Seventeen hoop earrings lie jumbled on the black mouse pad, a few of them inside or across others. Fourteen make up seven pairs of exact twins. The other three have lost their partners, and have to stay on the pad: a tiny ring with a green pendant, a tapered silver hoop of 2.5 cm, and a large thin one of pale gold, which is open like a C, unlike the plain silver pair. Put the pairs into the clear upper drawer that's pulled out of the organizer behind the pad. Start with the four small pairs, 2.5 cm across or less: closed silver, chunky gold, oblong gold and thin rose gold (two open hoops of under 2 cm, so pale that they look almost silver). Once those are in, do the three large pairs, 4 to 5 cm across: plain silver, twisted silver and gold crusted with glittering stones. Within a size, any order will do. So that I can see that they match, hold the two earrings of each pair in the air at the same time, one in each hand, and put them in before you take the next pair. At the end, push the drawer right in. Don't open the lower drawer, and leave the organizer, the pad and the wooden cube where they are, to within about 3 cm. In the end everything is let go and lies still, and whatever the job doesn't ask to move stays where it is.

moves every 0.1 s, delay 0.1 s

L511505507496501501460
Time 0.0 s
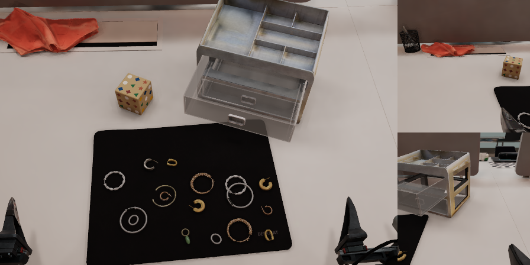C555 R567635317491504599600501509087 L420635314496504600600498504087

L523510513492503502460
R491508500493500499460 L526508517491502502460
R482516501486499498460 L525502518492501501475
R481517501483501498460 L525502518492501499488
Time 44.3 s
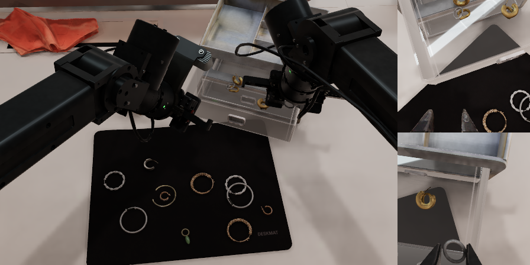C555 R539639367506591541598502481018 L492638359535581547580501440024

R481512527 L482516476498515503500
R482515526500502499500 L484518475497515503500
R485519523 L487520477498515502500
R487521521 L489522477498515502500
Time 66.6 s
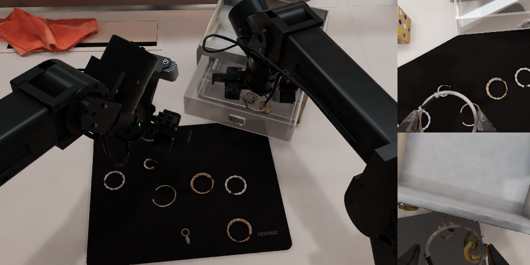C555 R528650377502594534600501491056 L482633349521584550593499463048

R512478492 L526493523503498499500
R515471488 L525494522504498499500
R522472486501499500493 L525497522504497499500
R527479483500498500493 L527498522504497499500
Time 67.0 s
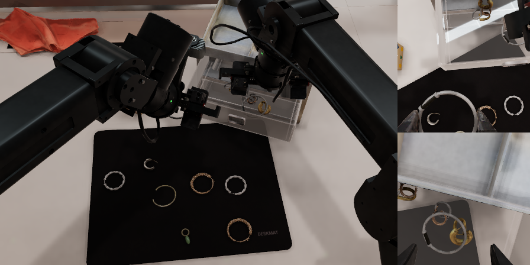C555 R531643375502594534600501491056 L492631358522581554593499464048

R529483484 L526499522504497499500
R530485486501497500500 L525503521504498499500
R531488485501496500500 L525507523504498499500
R529490486502495500500 L524508522503498499500
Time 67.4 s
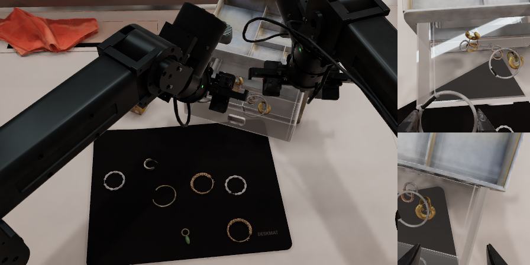C555 R543637368502594534600501493051 L503632367522578558594499465048

R530492486502495500500 L522512521503498499500
R531493486502495500500 L520515520503498499500
R530494487502495500500 L518516519502498499500
R529496486502495500500 L513515515
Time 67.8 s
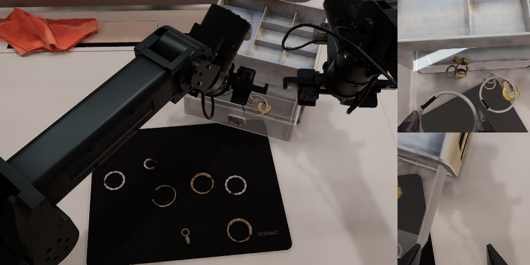C555 R556634362500594534600501497051 L512638376523576561594499466048

R529498485502494500500 L507514511
R528501483502494500500 L504512509
R528503483502494500500 L503510508
R521509480502494500500 L501505505501499500514
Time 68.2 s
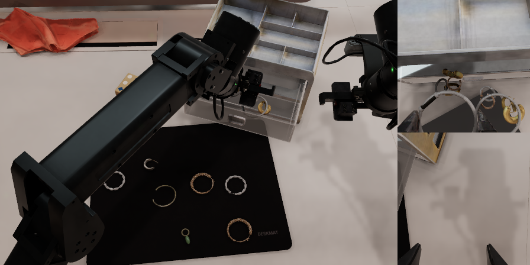C555 R568634354499594535600501502051 L515644380522576561594499466048

R514513478502494500500 L499500503502499500508
R495518482502494500500 L493489494502499500496
R480520488503494500500 L488477486502499499491
R475520492503495500500 L488465484503499498500
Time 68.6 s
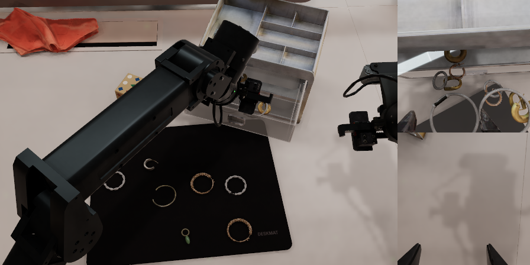C555 R571640345497593536600500508051 L513647378521578559594500467052

R473517496503496501500 L485469482503499498500
R471515499503497501500 L480482478500499500500
R469515500503496501500 L478486479
R469515500503497500500 L475490481499499499500
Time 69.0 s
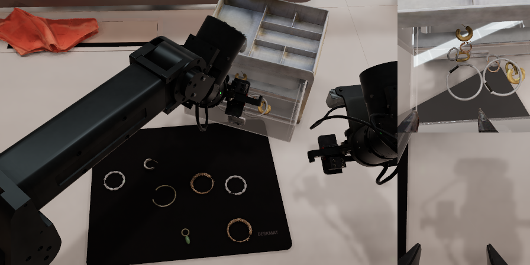C555 R560647341494593537599501515051 L507639369521579558594500466049

R467514501503497500500 L472496481499499499500
R468514502502497501500 L472501483498500500500
R468515503502498501500 L473505484498500500500
R467516503502498500500 L473507484498501500500
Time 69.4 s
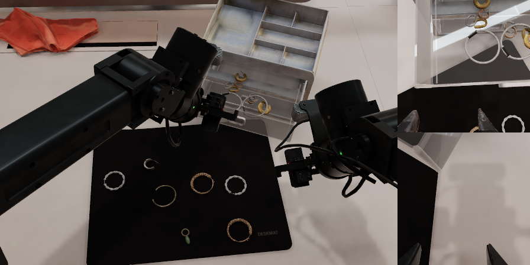C555 R547653340491592538598501521051 L496640361519581555594500467049

R467515503502498500500 L473508485498501500500
R467515503502498501500 L473511487498501500500
R467516503502498501500 L473514488498501501500
R467516503502497501500 L474515488
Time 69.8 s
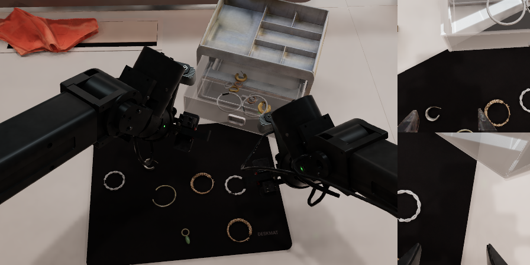C555 R534659339489592539597501525051 L485645354518584550594500466049

R468517504 L474515489498501500500
R468518504502498500500 L474516490498501500500
R469517505502498501500 L475516490498501501500
R481509505 L475518490498501501500
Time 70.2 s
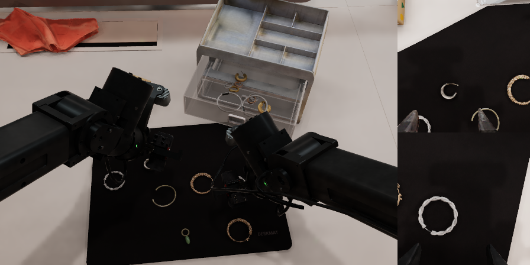C555 R522666338488591539596500529051 L475653348517587546594500466049

R493502505 L476518491499501500500
R499499505 L477518492499501500500
R499499504 L486511496
R500499504 L490508498500501500500
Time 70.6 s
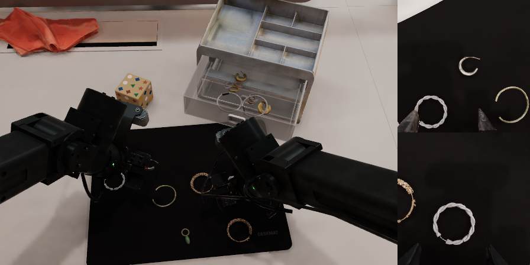C555 R519668339487591539595501530051 L465660344516589542594500465049

R500499504 L490508498
R500500503 L489509496500501500500
L490507497
L493504498500501500500
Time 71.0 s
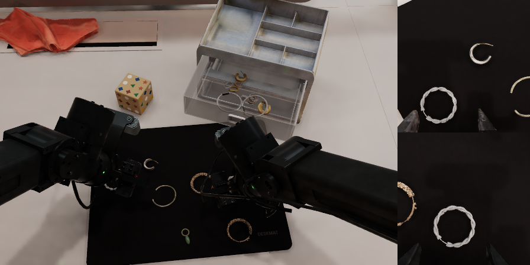C555 R519668339487591540595501530051 L461664342516590541593500464049

L494503499
L495504499
L495504498
L495503499
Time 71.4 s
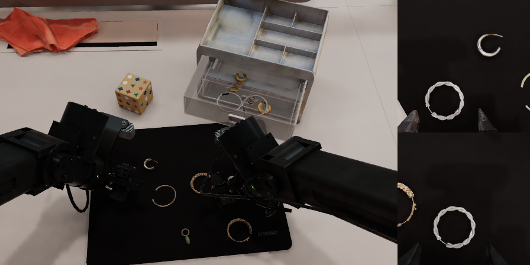C555 R519668339487591540595501530051 L459666341515590540593500464049

L495503499
L497501500
hold
L501498501
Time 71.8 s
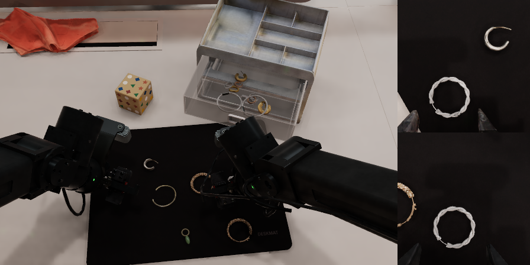C555 R519668339487591540595501530051 L457668341515590540593500464049

hold
hold
hold
hold
hold
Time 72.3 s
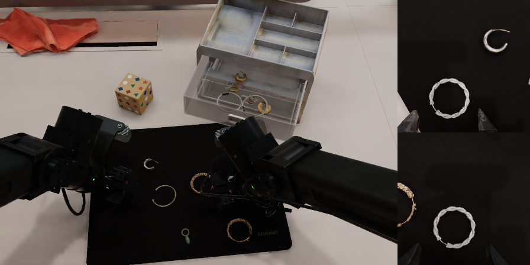C555 R519668339487591540595501530051 L457667341516590541593500464049

hold
R499509505 L502508505
R497517510 L504516509
R498519507 L503519507
R498514503 L501516504
R499509500 L500510501
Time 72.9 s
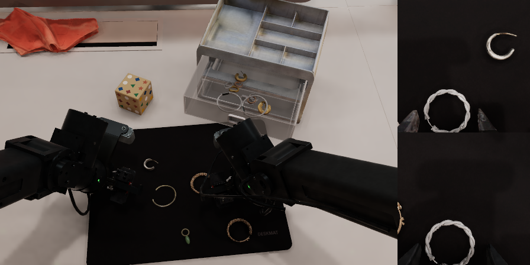C555 R518673342487591540596501529051 L458672343516590541593500464049

R500508497 L499508499
R502508494498499499488 L499505499499500501489
R502509492497499499488 L499505498499500501489
R501508492497499499487 L499504499499500501488
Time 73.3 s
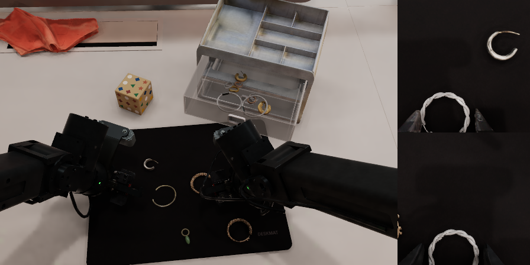C555 R518673344487589543596500528043 L458674343517589541593500464042

R501507492496499499493 L499503500499500501492
R500504493496499500494 L499499500499500501494
R500501493496499500494 L499496501499500501494
R500489493496499499494 L499485500499500501494
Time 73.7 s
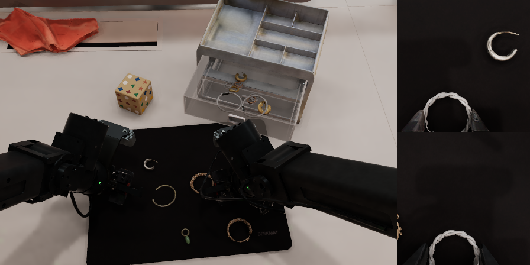C555 R518673344487589543596500528039 L459674343517590541593500463039

R500477494497499499504 L499474500499500501504
R500464496 L499463499
R499458496 L498460498
R500475494 L497476497
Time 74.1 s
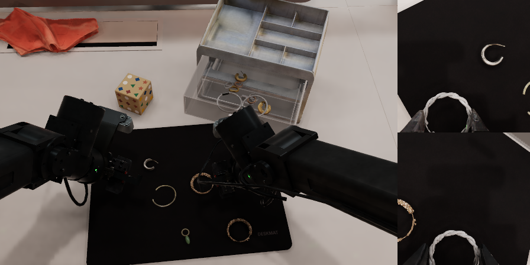C555 R518664343488590541596500529039 L459663344517589542593500463039

R501492493 L497493496
R501501494 L498502496
R500501496 L498502498
R500500497 L498501499
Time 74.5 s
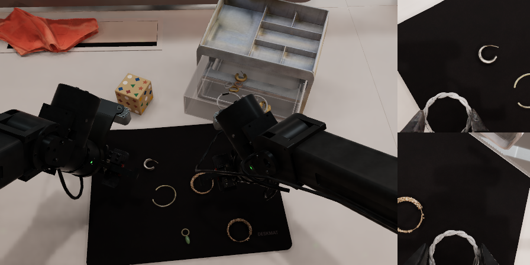C555 R518659343488590541596500529039 L459658344517590541593500463039

R500500497
R500500497
R499500498
hold
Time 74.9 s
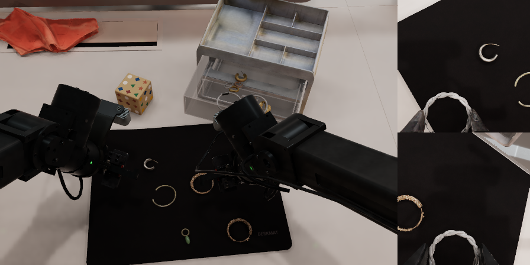C555 R518659342488591540596500529039 L458658343516590540593500463039

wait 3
R502485503499503501500
R503470505498506501500
R503466506499507501500
R507469510498508500500
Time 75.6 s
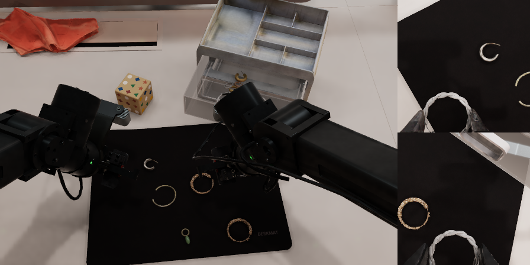C555 R517653343488591540596501526039 L458658343516590540593500463039

R511471516497509499500
R511476517498509498500
R513483519497509498500
R514486523497509498500
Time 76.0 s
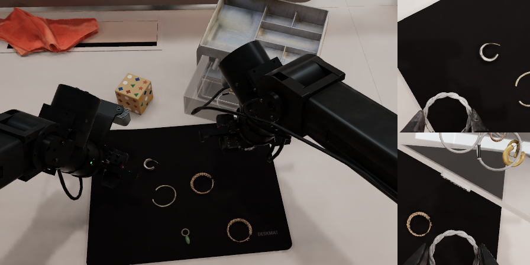C555 R520641350491592539599502517039 L458658343516590540593500463039

R516490528497510499500
R516494529497510499500
R514501529497509499500
R514505529497509499500
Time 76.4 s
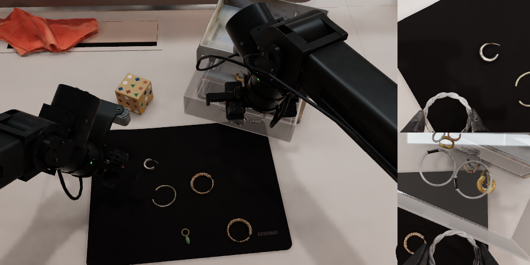C555 R524637361496593537600502505039 L458658343516590540593500463039

R513511528497508499500
R513515526497508499500
R510520522498507499500
R508522519499506500500
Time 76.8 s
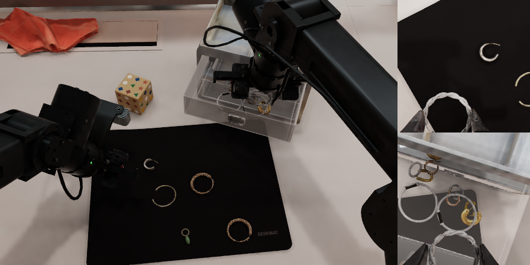C555 R528641372500594534600502496039 L458658343516590540593500463039

R505520515500503500500
R504517514
R502514510
R501513507
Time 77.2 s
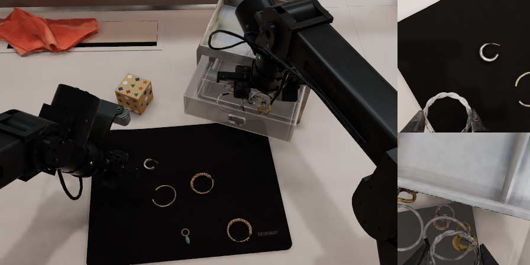C555 R530648376501594534600501492039 L458658343516590540593500463039

R500509504500500500514 L506487505502499499500
R501505503500500500508 L511473509503499499500
R501504503 L513467511504499498500
R502493497 L518469512503499498500
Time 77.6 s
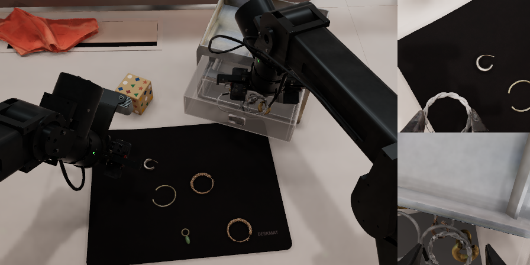C555 R530650377501594534600502492048 L461652346517588544593501464039

R502481491 L523471514503498498500
R507473482501499499500 L527477514504499498500
R510469477 L525482513503498498500
R509480483501498500500 L515491508
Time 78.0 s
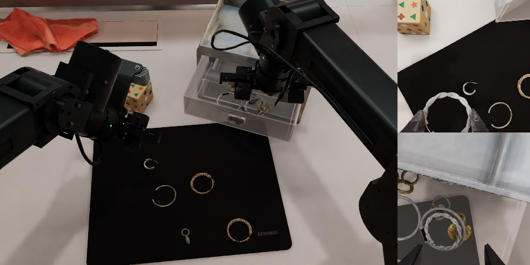C555 R531643372501594534600502492047 L470641353519585549593500464039

R512489482500496499506 L517491509502498499500
R515493476500494499507 L523489512504499498500
R518492473502493499500 L531488515505499497500
R517492475503493500500 L531489516505498497500
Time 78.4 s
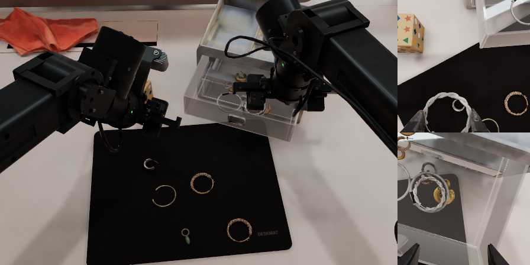C555 R536639363500594533600501498053 L478637357519583552594500465039

R515499474503492500500 L531492517505498498500
R514504473502491500500 L531493516505498498500
R510507473503491500500 L531495516505498497500
R507509473503491501500 L531496516505498497500
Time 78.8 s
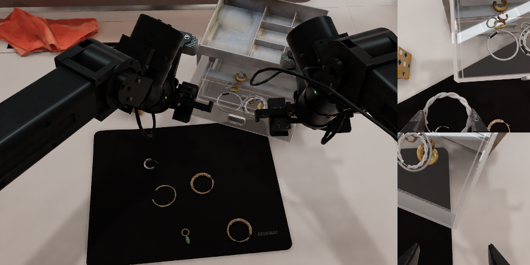C555 R543639351497594534600501508054 L490634364521579557594501465039

R503512474503491501500 L531498518505498497500
R499514474503490500500 L532499518505498497500
R494517476503490500500 L532502518505498497500
R488519477502490501500 L531504518505498498500
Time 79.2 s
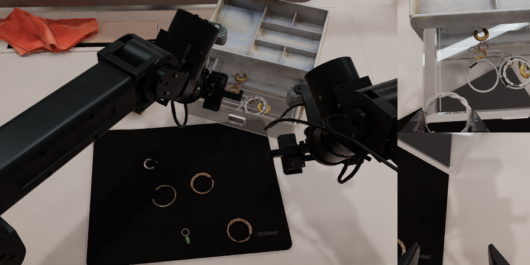C555 R545644339492593535598501519054 L502635371522576562594500466039

R483519480502490501500 L529507518505498498500
R481519481503491501500 L526510518504499498500
R478519484503491501500 L523513518503499498500
R477519485503492501500 L520515518502499498500
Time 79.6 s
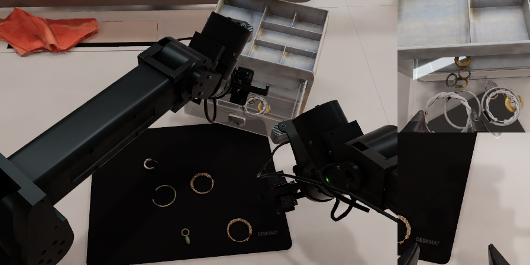C555 R539652328487593535595501532054 L513639378523572566594500467039

R475519487503492501500 L514516514
R475519488503493501500 L509515511
R476517491503494501500 L506511508
R479515494502496501500 L503507506
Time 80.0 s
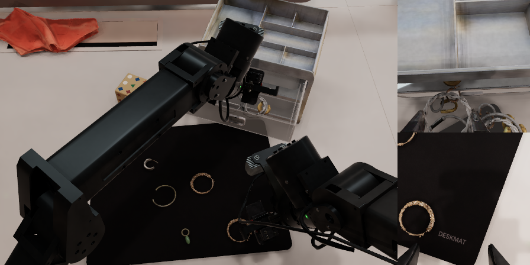C555 R530660321482592535590501543054 L518646383523571566594500467039

R483512496502497500500 L502504505
R490507499 L501501503
R492507499501499500500 L500500502501499500514
R492507499 L500499501501499500508
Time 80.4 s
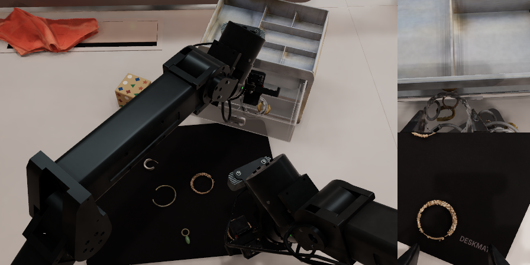C555 R524664319480591535588501548054 L518648385523571566594500467041

R492508498501499500500
R493506500 L500499501
R494506500501499500500
R494505500
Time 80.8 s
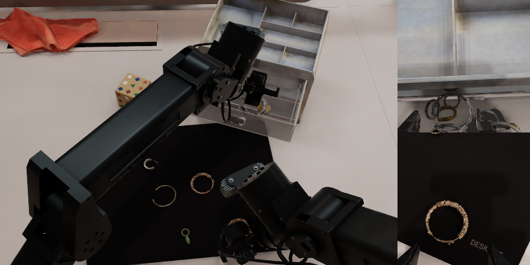C555 R521666317479591535587501550054 L518648385522571567595501468047

R494505500 L501498501
R494505500501500500500
R497504501
R499502502
